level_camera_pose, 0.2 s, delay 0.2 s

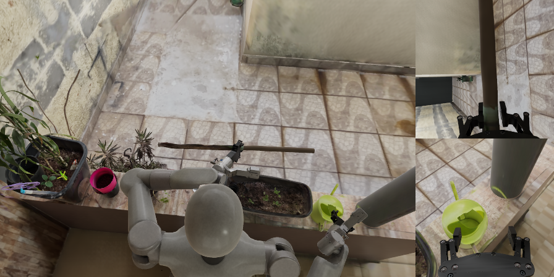R 652 1177 321, 63 58 52, 64 0 -77, 71. L 174 1011 600, 52 39 76, -1 89 -45, 23. Camera 1454, 2 84 54, 100 -2 0
R663794330563558552564500423071 L544753400552539576499589455023

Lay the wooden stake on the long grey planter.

L551766396554546571495585448000
